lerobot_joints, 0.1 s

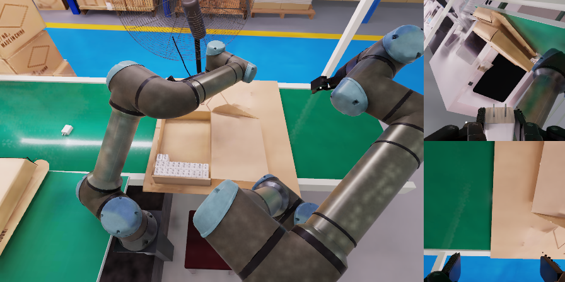R joints 45 -127 111 -96 -69 -42, 378 -359 417, 49 2 -87, -3 100 0, 88. L joints 53 -48 65 -11 -75 -215, 435 233 299, -62 78 8, -68 -48 -56, 34. Camera -193 14 945, 56 1 -83, 3 -100 1
{"right_j1.pos": 45.2, "right_j2.pos": -127.0, "right_j3.pos": 110.8, "right_j4.pos": -95.5, "right_j5.pos": -69.4, "right_j6.pos": -41.6, "right_grip.pos": 100, "left_j1.pos": 53.1, "left_j2.pos": -48.5, "left_j3.pos": 64.7, "left_j4.pos": -11.3, "left_j5.pos": -75.1, "left_j6.pos": -214.5, "left_grip.pos": 39}

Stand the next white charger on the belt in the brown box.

{"right_j1.pos": 45.2, "right_j2.pos": -127.0, "right_j3.pos": 110.8, "right_j4.pos": -95.5, "right_j5.pos": -69.4, "right_j6.pos": -41.6, "right_grip.pos": 100, "left_j1.pos": 41.4, "left_j2.pos": -50.0, "left_j3.pos": 74.3, "left_j4.pos": -4.2, "left_j5.pos": -67.7, "left_j6.pos": -206.6, "left_grip.pos": 27}
